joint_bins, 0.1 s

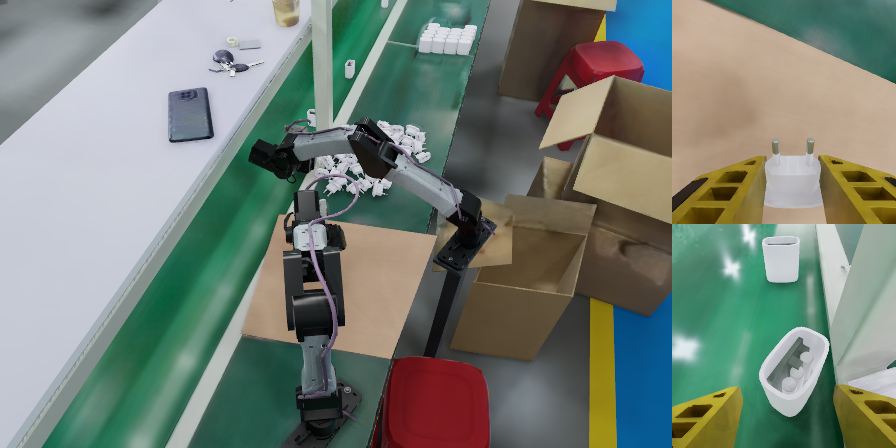R joints 17 155 130 -50 62 74, 564 -283 32, 38 -81 -45, -91 -42 0, 57. L joints -47 96 61 -22 19 -9, 241 -26 94, 11 -60 -79, -70 -61 36, 31. Camera -261 598 1102, 40 -51 -76, -79 -61 0

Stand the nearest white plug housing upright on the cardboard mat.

127 129 127 127 128 128 139 128 128 128 128 128 128 72
